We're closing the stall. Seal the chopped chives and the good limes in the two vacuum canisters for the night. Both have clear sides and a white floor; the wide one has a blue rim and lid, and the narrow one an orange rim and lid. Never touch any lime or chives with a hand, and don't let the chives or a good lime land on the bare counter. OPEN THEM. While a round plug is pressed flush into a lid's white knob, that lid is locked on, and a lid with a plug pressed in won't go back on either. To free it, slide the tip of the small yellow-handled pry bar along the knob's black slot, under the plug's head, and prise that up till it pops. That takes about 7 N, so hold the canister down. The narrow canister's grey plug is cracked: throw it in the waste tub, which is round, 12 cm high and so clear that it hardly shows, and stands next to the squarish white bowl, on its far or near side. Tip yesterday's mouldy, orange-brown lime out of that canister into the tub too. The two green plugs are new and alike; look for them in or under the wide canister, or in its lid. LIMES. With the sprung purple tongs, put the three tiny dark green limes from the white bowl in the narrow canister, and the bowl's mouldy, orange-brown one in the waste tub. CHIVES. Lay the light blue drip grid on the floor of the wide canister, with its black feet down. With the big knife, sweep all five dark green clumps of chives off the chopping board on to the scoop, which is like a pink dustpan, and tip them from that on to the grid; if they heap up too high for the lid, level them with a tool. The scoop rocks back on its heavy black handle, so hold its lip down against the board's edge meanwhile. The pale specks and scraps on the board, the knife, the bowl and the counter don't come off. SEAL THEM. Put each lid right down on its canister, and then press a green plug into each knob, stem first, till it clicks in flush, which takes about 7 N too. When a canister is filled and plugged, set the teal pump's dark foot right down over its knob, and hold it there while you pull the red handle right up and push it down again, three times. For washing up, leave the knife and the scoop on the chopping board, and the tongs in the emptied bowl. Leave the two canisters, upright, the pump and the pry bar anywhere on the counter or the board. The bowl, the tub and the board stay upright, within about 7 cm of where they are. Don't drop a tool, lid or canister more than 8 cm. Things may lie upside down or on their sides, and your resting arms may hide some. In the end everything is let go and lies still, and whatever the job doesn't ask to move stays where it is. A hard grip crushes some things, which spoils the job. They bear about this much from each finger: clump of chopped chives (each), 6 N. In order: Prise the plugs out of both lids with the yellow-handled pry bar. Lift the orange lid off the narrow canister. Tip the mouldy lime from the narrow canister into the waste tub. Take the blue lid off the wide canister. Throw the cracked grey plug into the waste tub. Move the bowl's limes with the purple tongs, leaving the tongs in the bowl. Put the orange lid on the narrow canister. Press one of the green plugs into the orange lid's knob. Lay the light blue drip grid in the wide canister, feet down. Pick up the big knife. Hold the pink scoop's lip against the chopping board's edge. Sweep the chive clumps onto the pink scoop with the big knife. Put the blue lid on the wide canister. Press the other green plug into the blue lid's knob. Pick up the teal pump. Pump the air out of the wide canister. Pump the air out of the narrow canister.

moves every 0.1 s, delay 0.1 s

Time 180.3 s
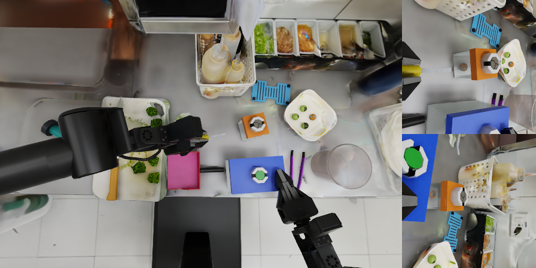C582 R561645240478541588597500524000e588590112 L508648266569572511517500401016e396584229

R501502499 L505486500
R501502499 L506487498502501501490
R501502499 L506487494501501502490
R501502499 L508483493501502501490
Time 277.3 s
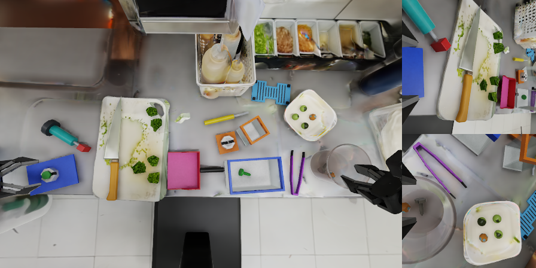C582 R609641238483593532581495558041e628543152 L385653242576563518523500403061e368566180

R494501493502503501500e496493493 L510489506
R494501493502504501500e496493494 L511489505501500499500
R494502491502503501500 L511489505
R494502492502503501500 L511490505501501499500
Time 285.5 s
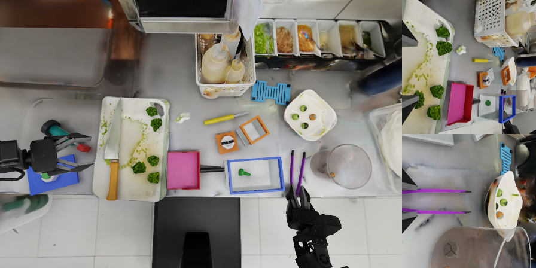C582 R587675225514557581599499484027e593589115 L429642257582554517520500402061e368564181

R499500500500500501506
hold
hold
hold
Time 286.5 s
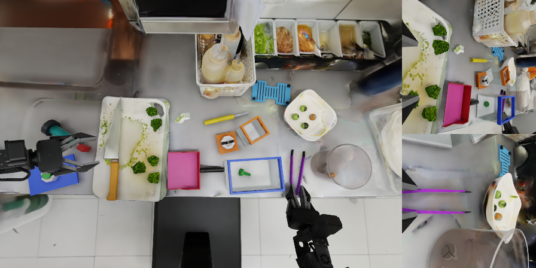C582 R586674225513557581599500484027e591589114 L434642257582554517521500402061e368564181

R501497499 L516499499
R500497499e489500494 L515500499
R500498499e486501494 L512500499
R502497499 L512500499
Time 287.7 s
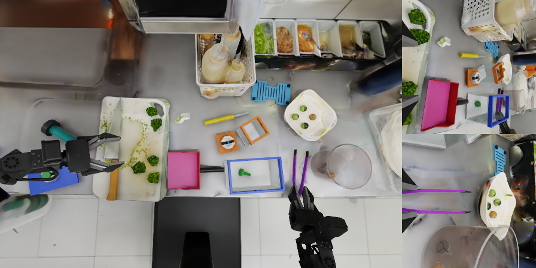C582 R587670225514557581599500483027e584589110 L450642257583553517520500402061e369565186

R499497499 L514499499
R500495500 L516499499
R500496499500499499500 L516499500
R501496499 L516498500
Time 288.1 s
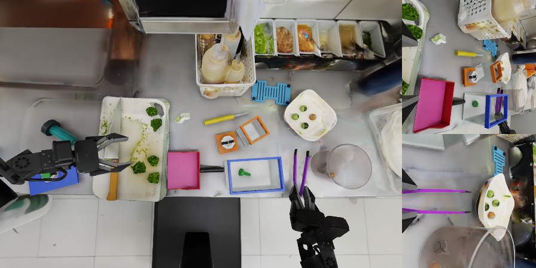C582 R587668225513557581599499484027e585588110 L456642257583554517520500402061e369566188

R501496499499498499500 L516498499
R500496500 L515499499
R500495500499498499500 L515499499
R500495500499497498500 L516499499
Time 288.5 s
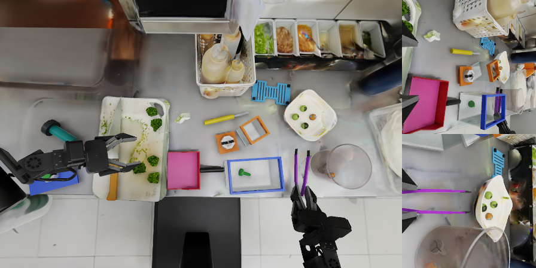C582 R587667226512558581599498487027e586586110 L462642257583554517520500402061e370567191

R501495501499496498500 L516498499
R501495501498496498500 L516498500
R501494501498497497500 L516499500
R500494501499497497500e501496499 L516499499
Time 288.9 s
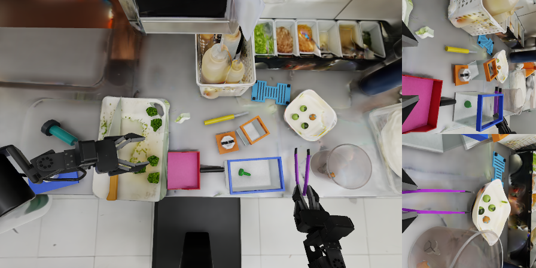C582 R587664226510559580599495491027e589584110 L468642257583554517520500402061e371568194

R500495501499496498500e500497499 L516499499
R501496500499497498500 L513499499
R501496500499498498500 L513499499
R500496500499497498500 L514499499
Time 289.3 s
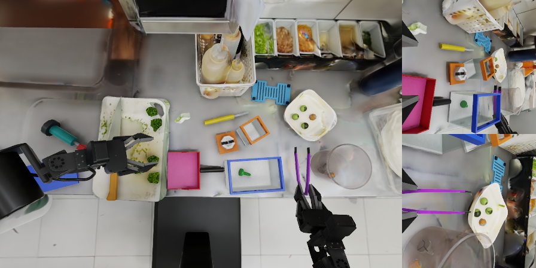C582 R588662227509560580600491496027e590583110 L473642257583553517520500402061e372569198

R501495501499497498500 L516498499
R501496501498497498500 L516499499
R500496501498497498500 L516499499
R500495501499497498500 L516499498
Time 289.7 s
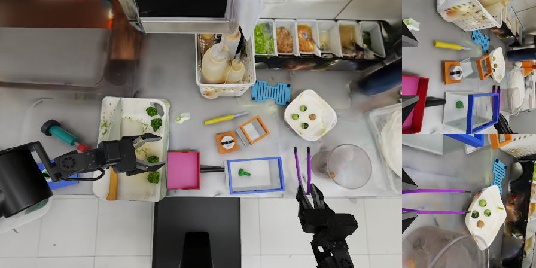C582 R588660228507561579599488500027e592581111 L479642257583554517520500402061e373570201

R500496500499497498500 L516499498
R500497500499497498500 L512499499
R500493501498495497500 L506499499
R501489503497492495500 L502500499
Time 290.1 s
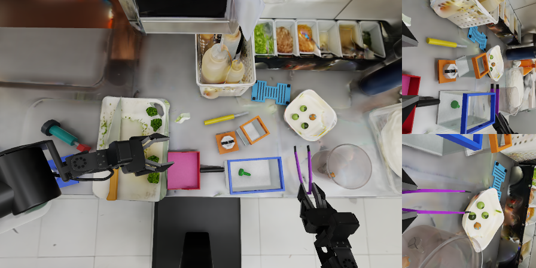C582 R588658228506562578599486504027e594580112 L484642256583553517520500402062e375571205

R501490503498493495500
R501490503498494495500
R501489503497492495500
R501490503498493496500
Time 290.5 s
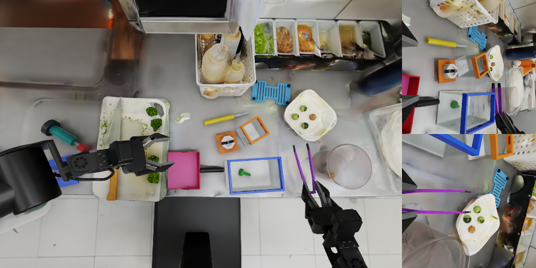C582 R588654230502564576597479515027e599576113 L484642256583553517520500402062e375571205

R502490503498494495500
R501489503497492495500
R500490503498493496500e515487509
R502490503498494495500e515486510
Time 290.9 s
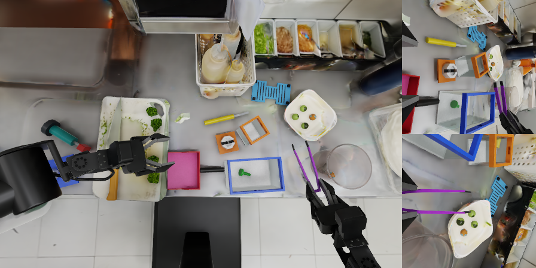C582 R589649231499567574593474525027e604572116 L484642256583553517520500402062e375571205

R501489503497492494500
R500491503498494496500
R501491503497494496500
R502489504496492494500
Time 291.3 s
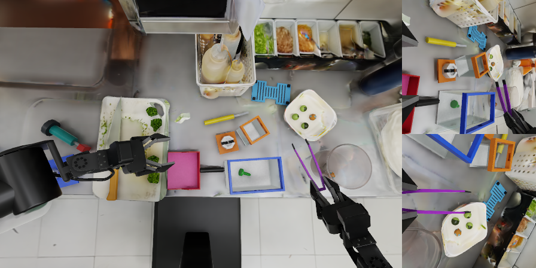C582 R590646233497570572588469534027e609568119 L484642256583553517520500402062e375571205

R501490505498493495500e512488511
R501491505498493496500e513487512
R502491505497491494500
R502493504498494495500
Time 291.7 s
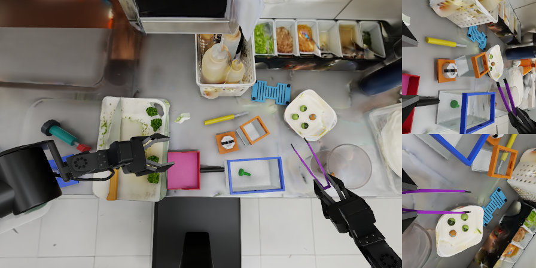C582 R590641235494573568582464545027e613564123 L484642256583553517520500402062e375571205

R502493505498494495500
R502491506497491494500
R501493505499494496500
R502494506498494496500e510488513
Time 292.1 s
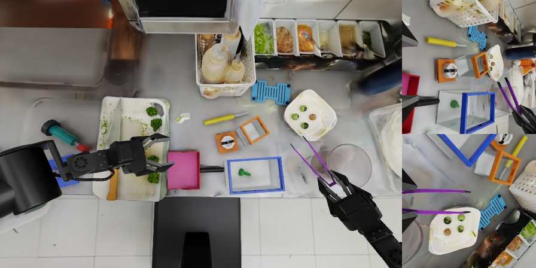C582 R591638237493575565574460554027e617562128 L484642256583553517520500402062e375571205

R502492507496491494500e513486518
R504491509497490492500
R504491510497490493500
R504493510496490493500
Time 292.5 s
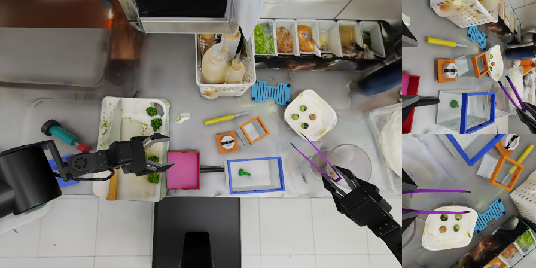C582 R592635240491579561563457565027e622558134 L484642256583553517520500402062e375571205

R506493512497490492500
R504494512497490493500
R505494512497490493500
R505495512497490493500e509488522
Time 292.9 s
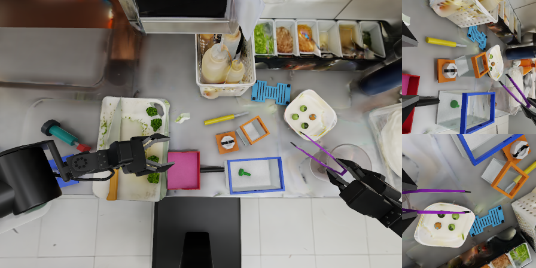C582 R594632245491583555548455575027e626556141 L484642256583553517520500402062e375571205

R505496513496490493500e508488523
R505498512496490493500
R505498513497491493500
R503500508498494496500
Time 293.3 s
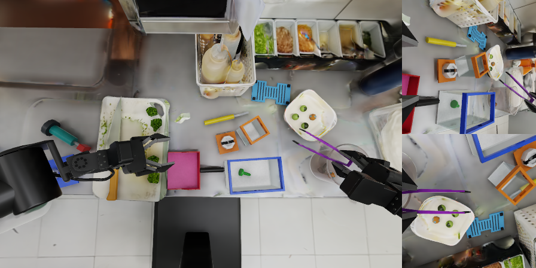C582 R596630250492586550532455583027e629552149 L484642256583553517520500402062e375571205

R503500509498494496500
R505500511497492494500
R502500509498494496500
R502501508498495497500
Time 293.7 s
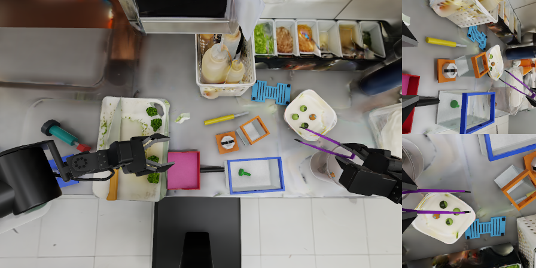C582 R598629254494589546521456587027e630552155 L484642256583553517520500402062e375571205

R504501511497492495500
R504501510498494496500
R503501510498494496500
R504501511497492494500
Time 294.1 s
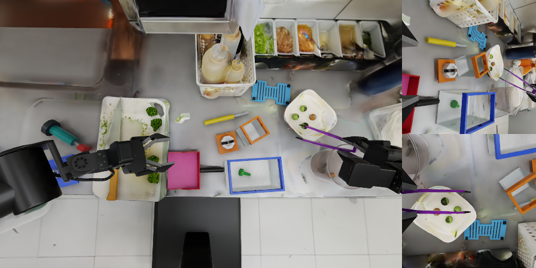C582 R599629258495590543510458590027e632553160 L484642256583553517520500402062e375571205

R503501510497494496500
R503502510497494496500
R505501512497492495500
R503501509498494496500
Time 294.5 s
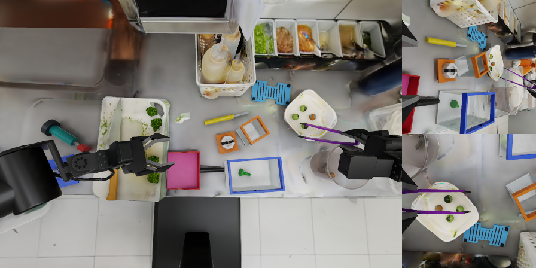C582 R601629262498592538498462592027e633554165 L484642256583553517520500402062e375571205

R504501510498494496500
R504502512497492495500
R504501511498495496500
R503501510498494496500
